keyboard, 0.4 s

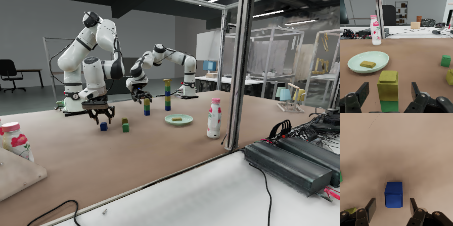R -374 343 938, -1 98 21, -99 1 -11, 64. L -169 290 1215, 49 29 -82, -86 0 -51, 77. Camera 386, 0 29 96, 100 0 0

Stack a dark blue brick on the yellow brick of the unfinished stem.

R> f10 L> x1
